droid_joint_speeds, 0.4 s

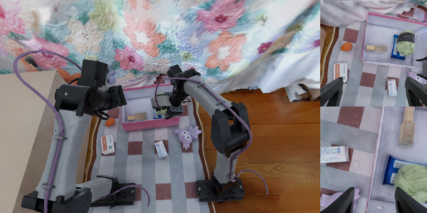R joints 23 109 92 -69 -26 -79, 317 -14 156, -11 43 -89, 97 23 -1, 47. L joints -12 74 94 -79 -4 -25, 279 184 337, 51 -4 -86, 20 -97 16, 73. Camera -80 8 890, 51 0 -86, -4 -100 -2

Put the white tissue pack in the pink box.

[-0.17, -0.23, -0.29, -0.04, -0.01, -0.21, 0.47, -0.03, -0.02, -0.03, 0.02, -0.02, -0.02, 0.19]
